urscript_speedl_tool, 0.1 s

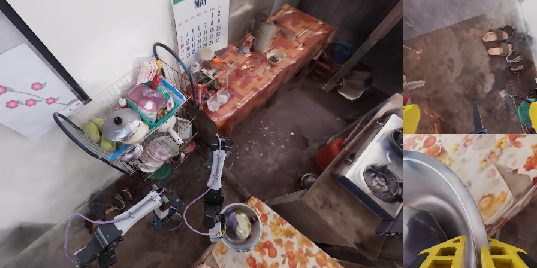R 97 1115 -21, 32 69 -65, -95 29 -15, 9. L -418 970 -86, -43 88 -22, -49 -2 87, 94. Camera 1080, 0 90 43, 100 0 0

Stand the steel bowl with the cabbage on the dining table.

speedl(in_tool([0.048, -0.095, 0.263, -0.06, 0.00, 0.11]), a=5) # right
rq_move(255) # right
speedl(in_tool([0.000, 0.000, 0.000, 0.00, 0.00, 0.00]), a=5) # left
rq_move(0) # left
